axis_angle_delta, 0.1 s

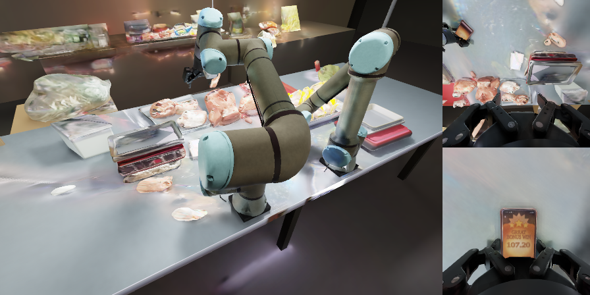R 264 -43 4, 0 0 -100, -76 -65 0, 88. L 373 342 435, 49 -1 -87, 1 100 0, 88. Camera -483 666 813, 70 -35 -63, -45 -89 0

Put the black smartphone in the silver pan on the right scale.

right position: 0.0 0.0 0.3; rotation: -0.69 0.52 0.51 0.1; gripper: 8.0
